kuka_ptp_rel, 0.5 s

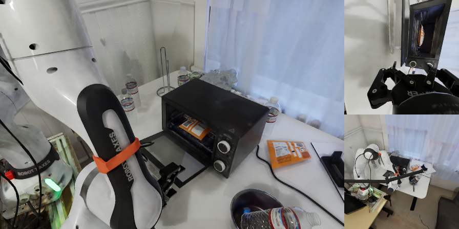R joints -37 24 -27 -147 98 109 -73, 342 -287 89, 86 23 -47, 46 7 88, 87. Camera 153 -582 632, 42 66 -62, 82 -57 -6

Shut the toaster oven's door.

PTP_REL {A1 5.13, A2 -10.85, A3 0.49, A4 -1.82, A5 -0.47, A6 7.12, A7 8.38}
GRIP(87.4)
